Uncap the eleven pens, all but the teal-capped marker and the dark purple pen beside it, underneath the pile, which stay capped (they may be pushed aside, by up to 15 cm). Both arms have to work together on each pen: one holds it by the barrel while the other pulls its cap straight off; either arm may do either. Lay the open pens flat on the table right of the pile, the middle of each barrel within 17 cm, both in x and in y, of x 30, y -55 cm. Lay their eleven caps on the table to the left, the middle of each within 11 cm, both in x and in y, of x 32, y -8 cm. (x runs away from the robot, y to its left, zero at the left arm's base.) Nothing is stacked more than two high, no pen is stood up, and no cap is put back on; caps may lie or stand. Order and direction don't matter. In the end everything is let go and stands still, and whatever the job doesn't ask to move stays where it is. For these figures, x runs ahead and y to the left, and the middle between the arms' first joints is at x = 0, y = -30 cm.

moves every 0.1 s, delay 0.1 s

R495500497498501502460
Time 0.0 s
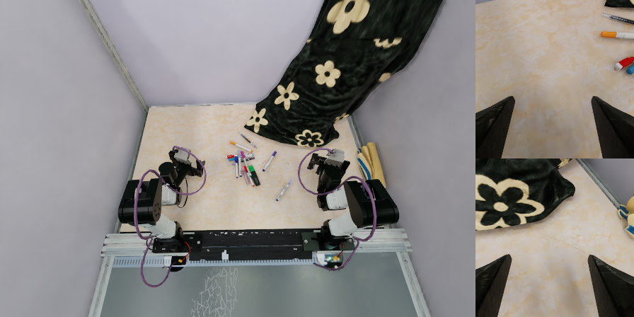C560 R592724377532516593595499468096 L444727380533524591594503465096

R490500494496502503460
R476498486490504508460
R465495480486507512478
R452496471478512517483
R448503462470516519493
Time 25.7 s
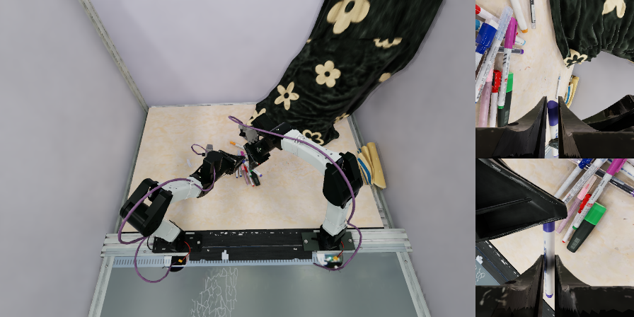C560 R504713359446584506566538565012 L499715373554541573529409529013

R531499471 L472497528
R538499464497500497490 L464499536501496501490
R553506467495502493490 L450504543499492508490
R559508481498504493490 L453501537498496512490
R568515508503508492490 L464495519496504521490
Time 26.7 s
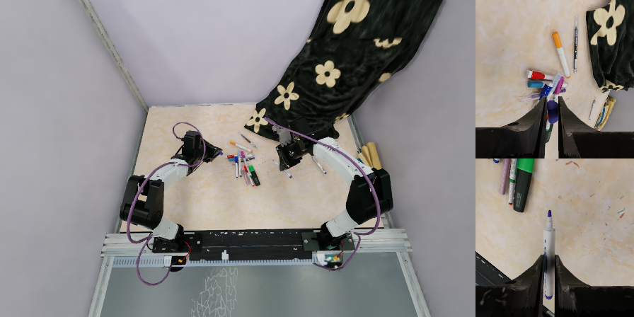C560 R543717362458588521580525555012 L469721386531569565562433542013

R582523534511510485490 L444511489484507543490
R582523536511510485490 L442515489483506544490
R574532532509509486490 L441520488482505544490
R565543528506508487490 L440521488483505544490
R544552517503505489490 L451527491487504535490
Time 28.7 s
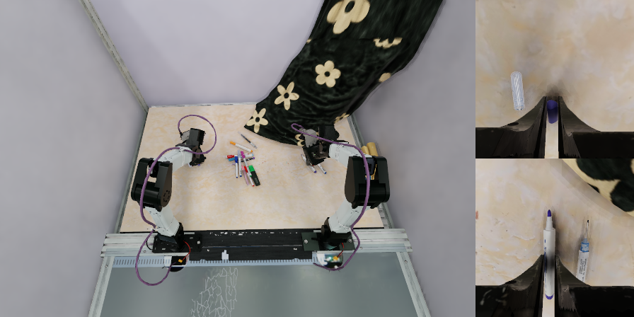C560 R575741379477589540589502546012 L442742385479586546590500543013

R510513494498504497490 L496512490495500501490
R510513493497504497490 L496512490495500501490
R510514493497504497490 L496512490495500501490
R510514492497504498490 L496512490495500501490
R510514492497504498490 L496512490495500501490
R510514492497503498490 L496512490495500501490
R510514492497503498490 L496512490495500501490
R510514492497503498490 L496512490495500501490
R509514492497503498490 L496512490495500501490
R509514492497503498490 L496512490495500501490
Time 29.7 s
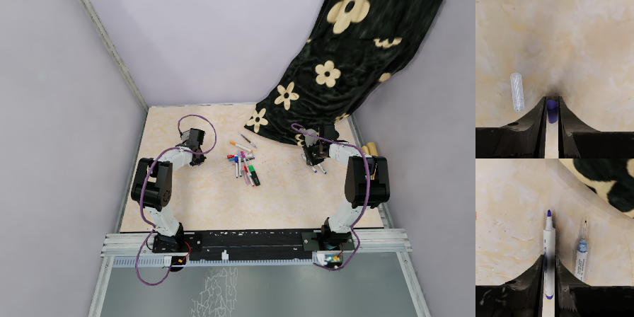C560 R575741380478588541589501546012 L442742385478586546590500543013

R508512493497503498490 L496512490495500501490
R507511494497503498490 L496512490495500501490
R507511494497503498490 L496512490495500501490
R507511494497503498490 L496512489495500501490
R507511494497503498490 L496512490495500501490
R507511494497503498490 L496512490495500501490
R507511494497503498490 L496512490495500501490
R505510493497502498490 L496512490495500501490
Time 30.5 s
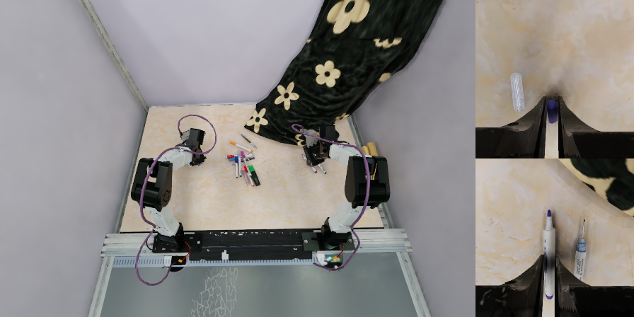C560 R576741380478588542589501545012 L442742385478586546590500543013

R505510493497502499490 L496512490495500501490
R505510492497502499490 L496512490495500501490
R502504496498501499514 L496512490495500501514
R499497499499500500514 L496512490495500501514
R499497499499500500513 L496512489495500501513
R500498498 L496512488494500501500
R499476498 L495512487494500501500
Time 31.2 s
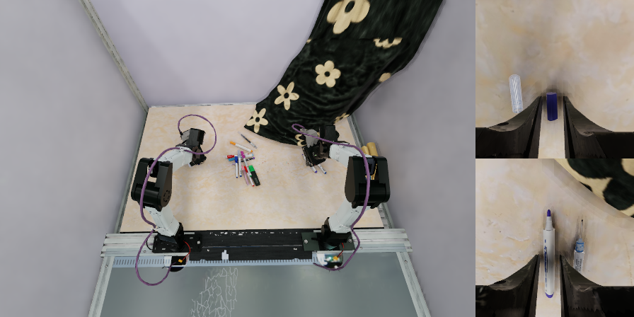C560 R576741380478588542589500545025 L442742385479586547590499543025

R499455498 L496512487494500501500
R488438505500499500500 L496512487494500501500
R477425514504498500500 L496512487493500501500
R454442522505497501518 L496512487493500501500
R434466523502496502518 L496512487494500501500
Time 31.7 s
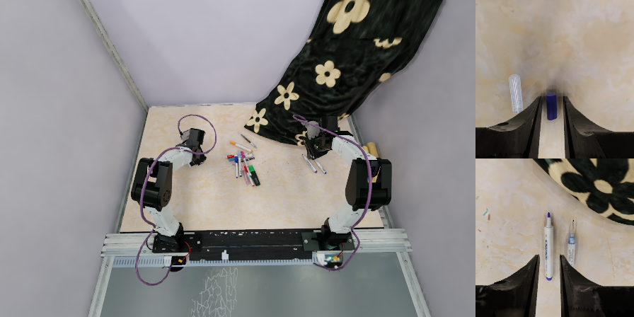C560 R572725385478587544588499547030 L442742385479586547590499543025

R423488525500496502512 L496512487494500501500
R423500530499498502500 L496512487494500501500
R426502535500500502500 L496512487494500501500
R426496538503500503500 L495512487494500501500
R425491541505500503500 L495512487494500501500
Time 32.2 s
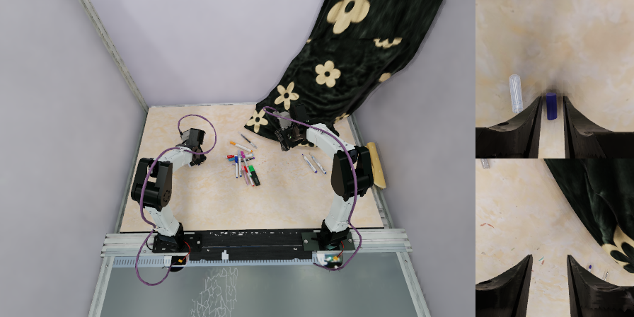C560 R541725396472587541583500556043 L442742385479586547590499543025

R423490540505499503500 L496512487494500501500
R423492538504499503500 L496512487494500501500
R424496536503499502500 L496512487494500501500
R438509526500500500500 L496512487493500501500
R451520518497500498500 L495512487494500501500
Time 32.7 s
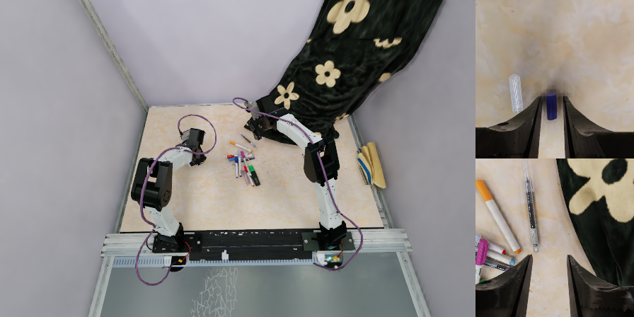C560 R512726411467583545580500561043 L442742386479586547590499543025

R474528504494501497500 L496512487494500501500
R489528498493502496500 L496512487494500501500
R499520493494502497500 L496512487494500501500
R498509496497502498500 L496512487494500501500
R496502499 L495512487494500501500
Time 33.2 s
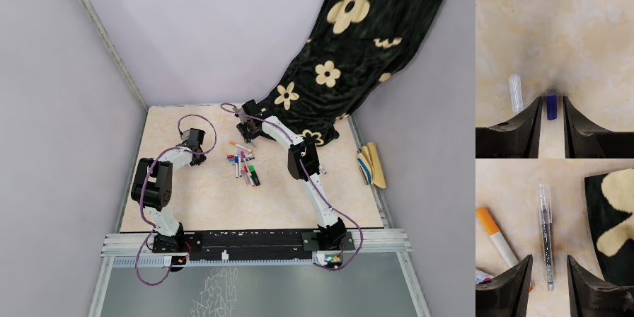C560 R504739413470588537579501562043 L442742386479586547590499543025

R496502499499502500500 L496512487494500501500
R496505499 L496512487494500501500
R496509498498501499500 L496512487494500501500
R497510498 L495512487494500501500
R497511498498501499500 L496512487494500501500
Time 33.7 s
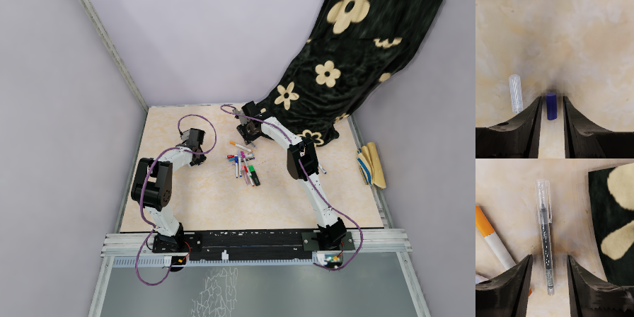C560 R504741413471588536579501561043 L442742386479586547590499543025

R497515497497501498500 L496512487494500501500
R497518496497501498500 L496512487494500501500
R498518495496501498500 L496512487494500501500
R499518493496501498500 L496512487494500501500
R499518493496501498500 L496512487494500501500
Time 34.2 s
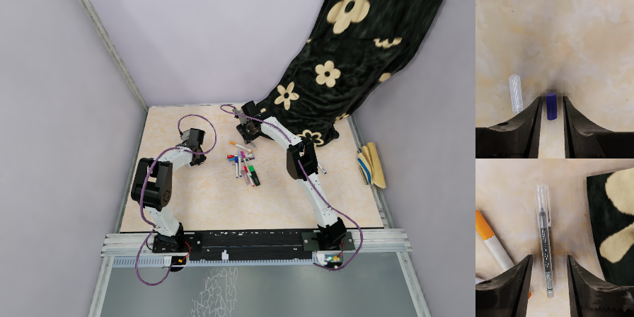C560 R504741413471588537579501561043 L442742386479586547590499543025

R499518493496501498500 L496512487494500501500
R499518493496501498500 L495512487494500501500
R499518493496501498500 L496512487494500501500
R499518493496501498500 L496512487494500501500
R499518493496501498500 L496512487494500501500
R499508496498500499460 L498484494497500501500
R500499499500500500460 L500456500500500500500
R499499498499500500472 L509437500502500493500
R499500497499500500492 L519418504506499486500
R498478497499500501492 L535425505512498474540
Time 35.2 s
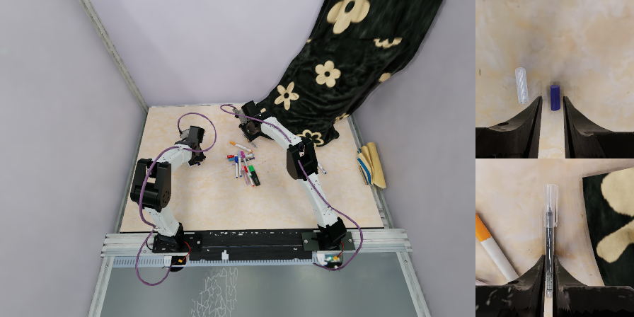C560 R504741414472588538579499561009 L443736384479587544590500543026

R498457497499500501492 L547444501513498465540
R498438488498499502492 L555466496512498459540
R498428478497498504492 L560476495512498456518
R502445447491497506492 L563476498513498454513
R503459422487495509492 L566467504517498452500
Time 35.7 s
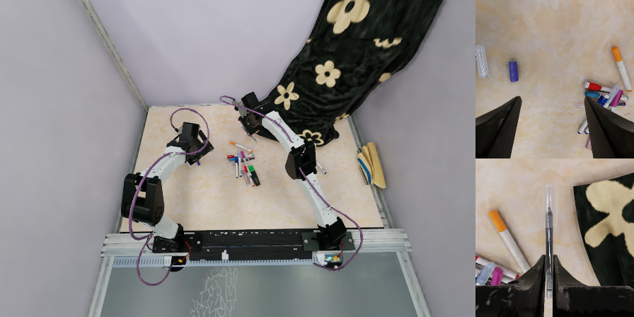C560 R504729414471588538579500561009 L456724383508584554581463545080

R500459408488494514492 L570459509520498451500
R487446417495494521492 L571454510521498450500
R478445427499494525492 L571452506521498452500
R479455427497494524492 L571451501521498455500
R483466432495495521492 L564454493518499464500
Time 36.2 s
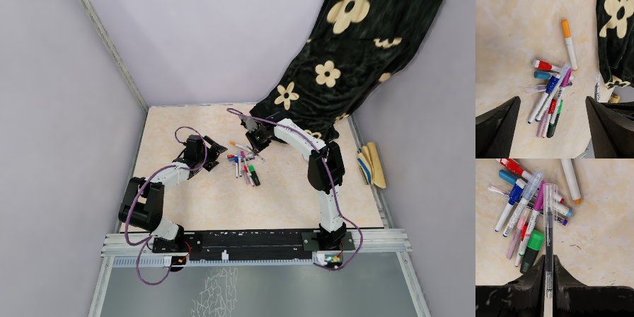C560 R510720379461590518574519564009 L476723382539564566552425541081

R484471438494496518492 L556457488515500473500
R485474455496497515492 L544464486512499482500
R486476467498498513492 L536471485509497488500
R488479481499498510492 L527476487507497491480
R489482489500499508492 L521477490507497493480
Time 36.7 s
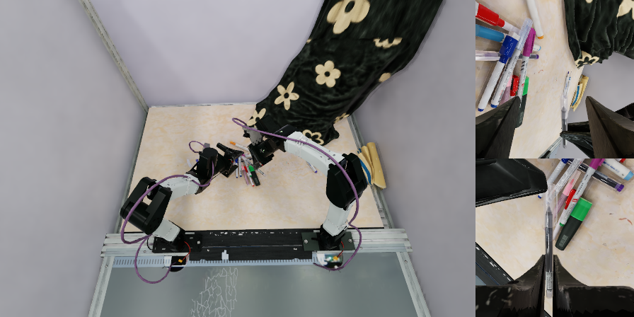C560 R509715360449586510569533565009 L496719374553548570535412533079

R490484493501499507492 L511476497506496493486
R491485494501499506492 L506476501506497494500
R492485493501499506492 L504476503506498494500
R492485493501499505492 L504476503506499494500
R493485493501499505492 L505476502506499494500
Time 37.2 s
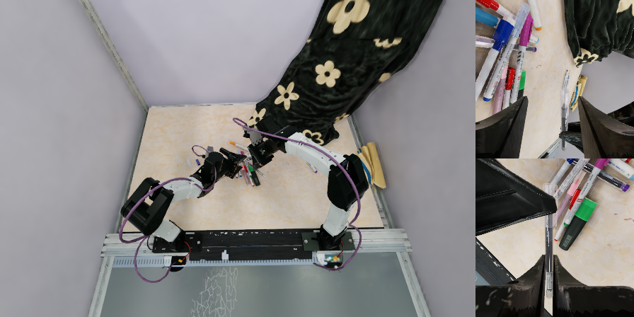C560 R508715359448585510568535564009 L498720372551546572534412533062

R493485493501499505492 L505477502505500494500
R493485493501499505492 L505477501505500494500
R493485493501499505492 L505477501505500494500
R493485493501498505492 L505478501505500494500
R493485493501498505492 L505477501505500494500
R494486494501499505492 L505478501505500495500
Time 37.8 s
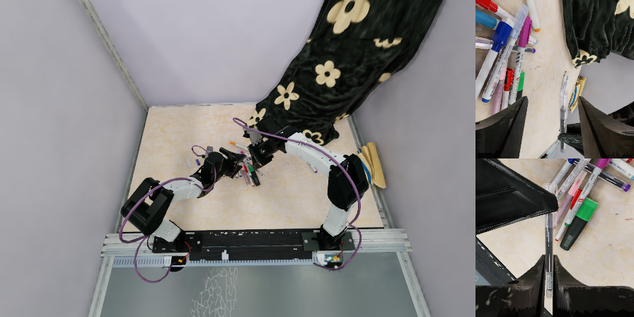C560 R508714359447584509568536564009 L498719372551546573533411533062

R495488495501499504492 L505478501505501495500
R495489496501499504492 L505478501505501495500
R495489496501499503492 L506478500505501495500
R495490496501499503492 L506478500505501494500
R495490496501499503492 L506478500505501494500
R495490496501499503492 L506478500505501494500
R496490496501499503492 L506478500505501495500
R496490496501499503492 L506478500505501495500
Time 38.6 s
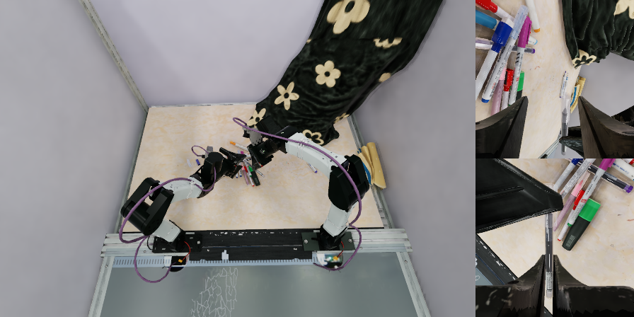C560 R507714358446584509567536565009 L498719372551546573533411533062

R496490497501499503492 L505480500505501495500
R497491497501500503492 L505482500504501496500
R497492497 L505484500503501496500
R497492497 L504485500503501496500
R497493497 L505485500503501496500
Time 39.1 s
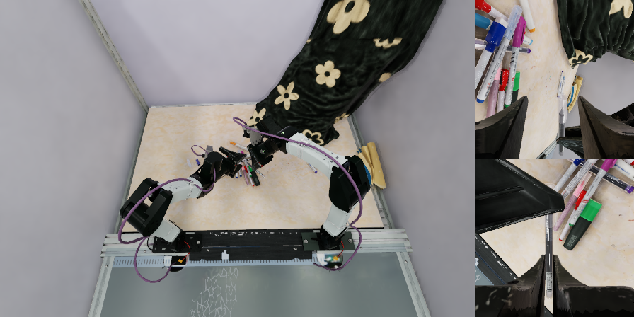C560 R507713358445583510567536565009 L498717372552544574532410531062

R497494497 L505485500503501496500
R497495498 L505485500503501496500
R498496498 L505485500503501496500
R498497499 L505485500503501497500
R498497498 L504486500503501497500
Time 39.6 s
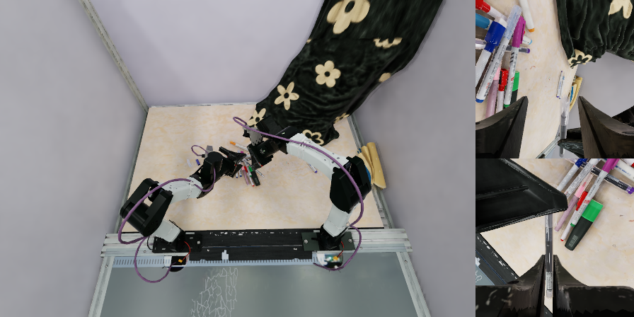C560 R507712358445583510567537565009 L499717372552543574531410531062

R498497499 L504488500503501497500
R498497499 L503491500
R498497498 L503493500
R498497498 L503494500
R498497499 L502495500
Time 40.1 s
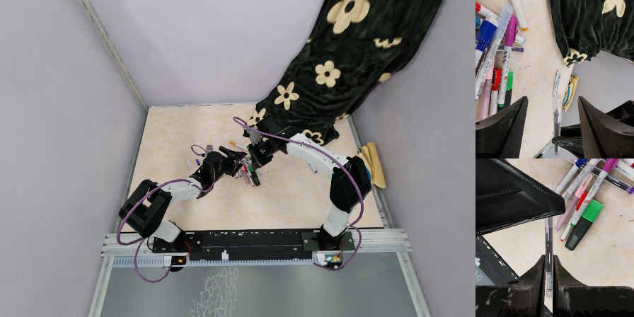C560 R507712358445583510567537565009 L499715373553541574529409529062

R498497499 L502495499
R498497498 L502495499
R500498500500500500492 L504497500500501499475
R501499500500500499492 L505498502500501499475
L505498501501501499482
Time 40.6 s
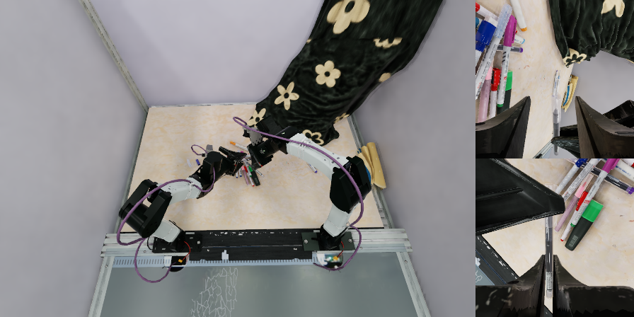C560 R507712358445583510567537565009 L499715373553541575529409529038

L505498502
L505498502501501499463
L504500501500500500463
L504501501500500500477
L504501501500500500490
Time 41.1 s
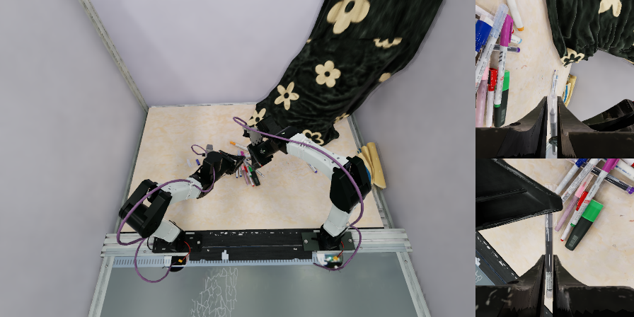C560 R507712358445583510567537565009 L499714373553540575528408528011

L503501501499501500490
L503501501500501500490
L503501501
L503501501
R504499497 L499501506
R507500494 L494501511
R514500487 L485501519
R521500479 L478501525
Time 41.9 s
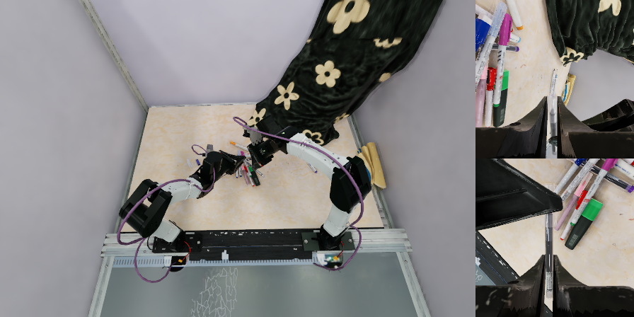C560 R507711358445583511567537564009 L500713373556539574527408528011

R528501473 L471502532
R533502468498498498492 L463504540499495504490
R545508467496499495492 L447510545497490511490
R546511476497501495492 L449511534496495515490
R554518502502505494492 L458509509493502524490
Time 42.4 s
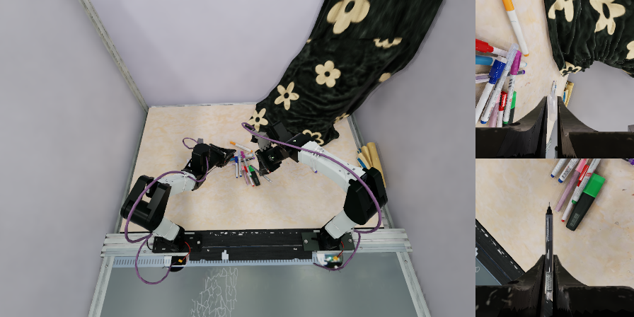C560 R516710350446583513568535565009 L487715383551541575527409531011

R561523520504508491492 L459512492490507531490
R568527532507509489492 L455514480487508538490
R570528536509510487492 L448514476485507542490
R571529536510509486492 L444519473483506544490
R570527539511509486492 L440524471482505546490
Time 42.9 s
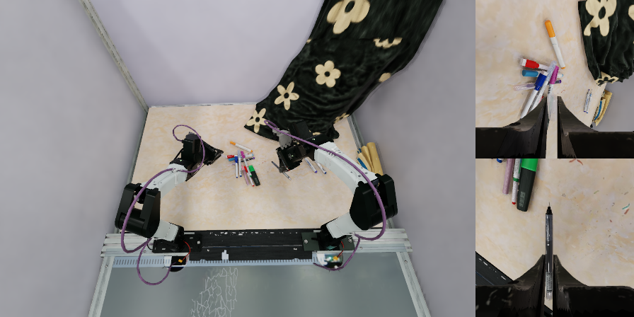C560 R539716358457587523580525555009 L473718382537564568557427537011

R570526542512509486492 L436525469481504547490
R570528543512509486492 L434522469481504547490
R560539536509507488492 L434520471482504546490
R549549529507506489492 L434521473483504546490
R531551519505502492492 L446533478485503537490
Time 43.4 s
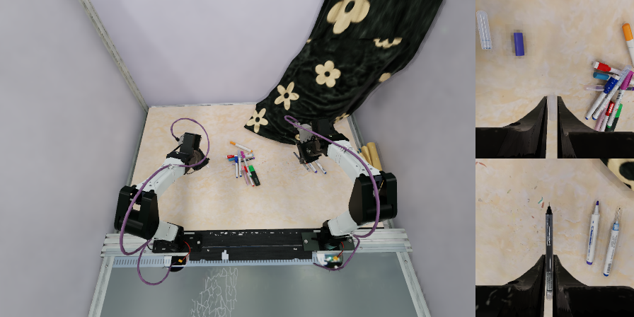C560 R565725373475589539590506543009 L452727372498586551587476544011

R518548514504500495492 L458543483488502529490
R510537512505499497492 L472540488492501518490
R508529511505500498492 L480536490494500512490
R508525508504500498492 L487525496497500507490
R508524506503500498492 L491518501500500505490
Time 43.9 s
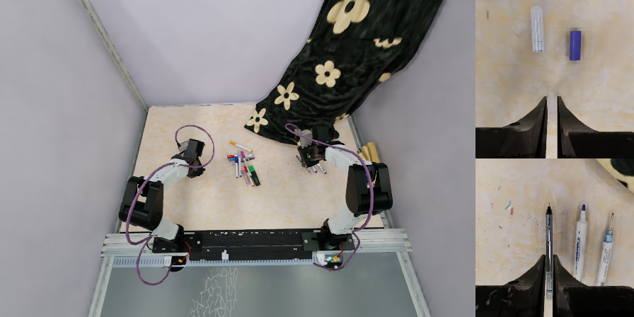C560 R567737375478588541590502544009 L444740367481588543590498543011

R508524503 L492518500499500505490
R508525501 L492519497498500505490
R507520500 L491517495497500505490
R507517500 L490517492495499504490
R507514500 L490517489494499504490
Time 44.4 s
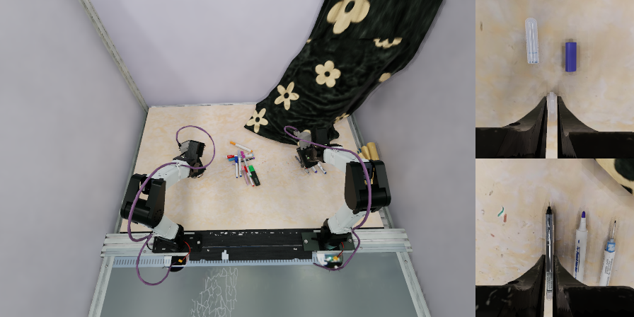C560 R567740376478588543590501544009 L444741370481586547590496543011

R507514499 L491517488493499504490
R507514498 L491517487493500504490
R507514497 L491517487493500505490
R507514497 L491517487493500504490
R507514497 L491517486493499504490
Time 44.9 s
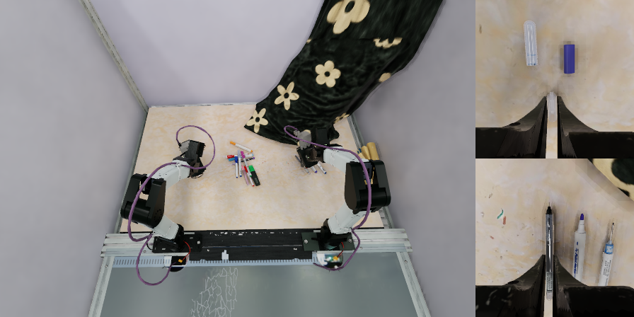C560 R567740377478587543590501544009 L444741371481586548590496543011

R507514497 L490517486492499504490
R507514497 L491517486492499504490
R507514497 L491517486492499504490
R507513497 L491517486492499504490
R505510497 L491517486492499504490
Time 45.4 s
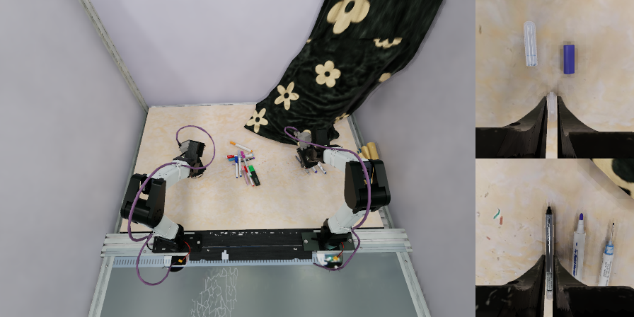C560 R568741377478587544590500544009 L444741371481586548590496543011

R504509495 L491517486492499504490
R503509494497501499492 L491517486492499504490
R503510493496501499492 L491517486492499504490
R502509493496501500492 L491517486492499504490
R501503496498500500514 L491517486492499504514
R500497499500500500514 L491517486492499504514
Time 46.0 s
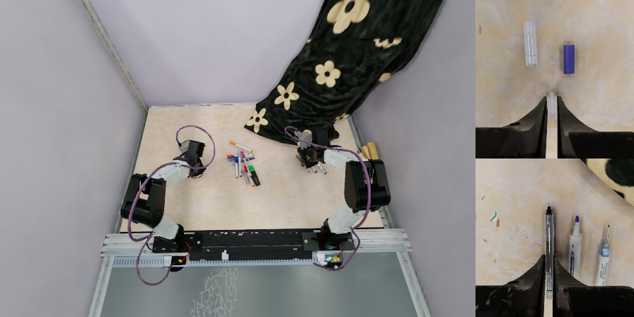C560 R568741378478586545590500544009 L444741371481586548590496543011

R500497499500500500513 L491517486492499504513
R500498499 L491514486493499504500
R500476499 L491514486493499504500
R500455499 L491514486493499504500
R488438504500497500500 L491514486493499504500
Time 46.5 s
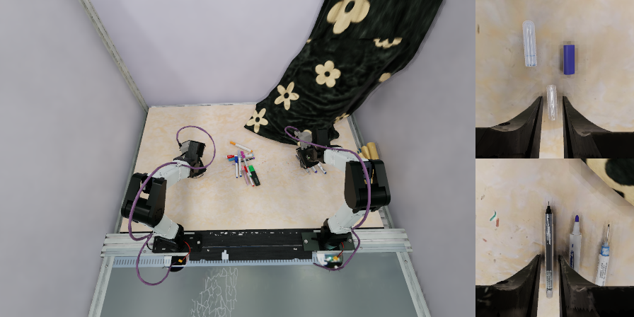C560 R569740377479588543590500544022 L444742371481586548590496543023

R476425513502495500500 L491514486493499504500
R451443519502489500520 L491514486493499504500
R431470518499485500520 L491514486493499504500
R419494516496483500514 L491514486493499504500
R419507518494483500500 L491514486493499504500
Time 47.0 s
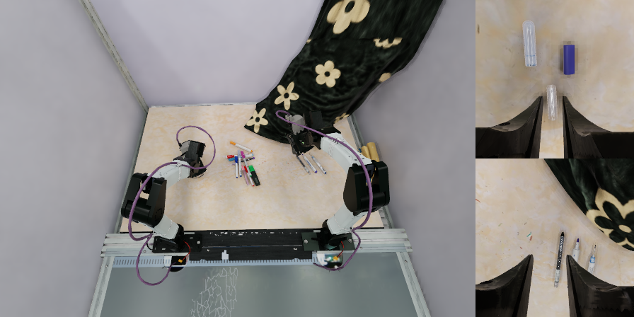C560 R551722386472585544582497558042 L444742371481586548590496543023

R421504523496484500500 L491514486493499504500
R421496528499485501500 L491514486493499504500
R419492530501484502500 L491514486493499504500
R418493527500483502500 L491514486493499504500
R420498523499482501500 L491514486493499504500
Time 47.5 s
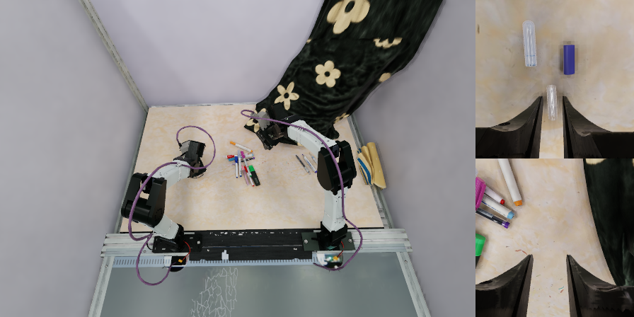C560 R519725398464586536567498574041 L444742371481586548590496543023

R422501520498481500500 L491514486493499504500
R434511512497483500500 L491514486493499504500
R445519505496485500500 L491514486493499504500
R468523494495489499500 L491514486493499504500
R483519490495492499500 L491514486493499504500
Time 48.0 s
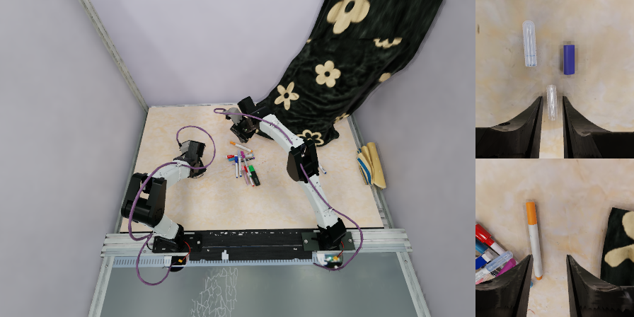C560 R494732408458585530553496585041 L444742371481586548590496543023

R493507488496495500500 L491514486493499504500
R493495491498496502500 L491514486493499504500
R492494492499497503500 L491514486493499504500
R493494492499497503500 L491514486493499504500
R493494493499497502500 L491514486493499504500
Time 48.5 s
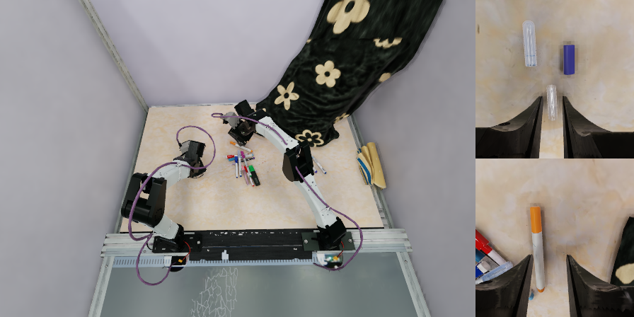C560 R495737407459587526551498586042 L444742371481586548590496543023

R491487495500498503500 L491514486493499504500
R490484497501498504500 L491514486493499504500
R490484497501498504500 L491514486493499504500
R490484497501498504500 L491514486493499504500
R490484497501498504500 L491514486493499504500
R490484497501498504500 L491514486493499504500
R491484497501498504500 L491514486493499504500
R492486497501498503500 L491514486493499504500
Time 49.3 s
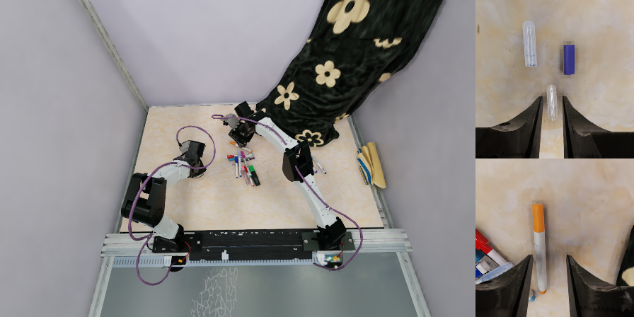C560 R494738406459588525550499587042 L444742371481586548590496543023

R495489497 L491514486493499504500
R497490498 L491514486493499504500
R498490499 L491514486493499504500
R498491499 L491514486493499504500
R498491499 L491514486493499504500
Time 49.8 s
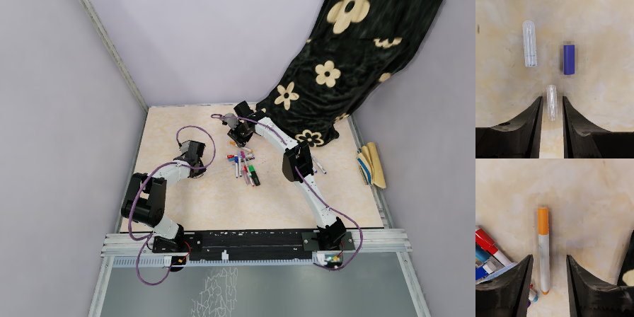C560 R493737405457587524549500587042 L444742371481586548590496543023

R498491499 L491514486493499504500
R499493498 L491514486493499504500
R499494498 L491514486493499504500
R499494498 L491514486493499504500
R499494498 L491514486493499504500
R499494498 L491514486493499504500
R499494498 L491514486493499504500
R499497498500500500491 L491514486493499504500
R500500498499500500491 L491514486493499504500
R500503499499500499493 L491514486493499504500
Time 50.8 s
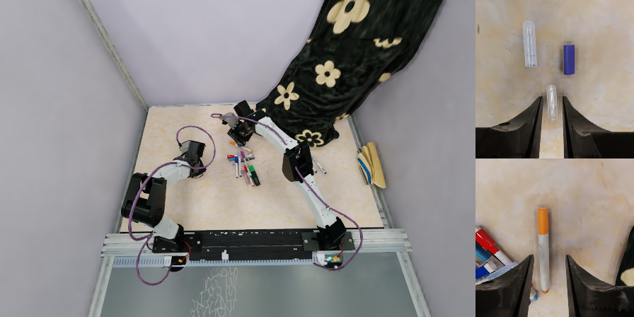C560 R493736406457587525549499587036 L444742371481586548590496543023

R501506499 L491514486493499504500
R501509499498500499500 L491514486493499504500
R501515498497500498500 L491514486493499504500
R501516497497500498500 L491514486493499504500
R502519497497500498500 L491514486493499504500
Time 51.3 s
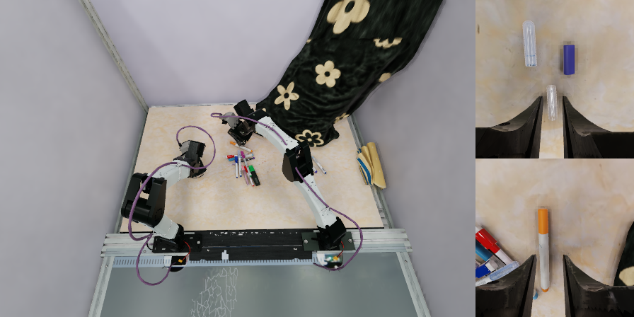C560 R493735406457587525549499587033 L444742371481586548590496543023

R502522496496500497500 L491514486493499504500
R502524495496500497500 L491514486493499504500
R503526495495500497500 L491514486493499504500
R503527495495500497500 L491514486493499504500
R503526495495500497500 L491514486493499504500
